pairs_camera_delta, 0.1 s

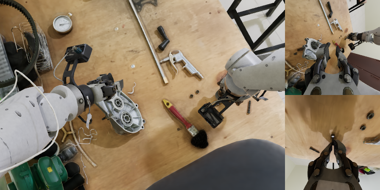R 258 7 1039, 1 26 96, -66 -73 20, 4. L -68 -28 874, 58 -26 77, 79 -6 -61, 16. Camera 1017, 0 -26 -97

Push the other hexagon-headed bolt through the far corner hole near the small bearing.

R: position x=+0 y=-3 z=-14 rotation rx=-0.1 ry=+0.1 rz=+0.0 grip=-4 | L: position x=+1 y=+1 z=+0 rotation rx=-1.3 ry=+0.9 rz=-2.2 grip=-1
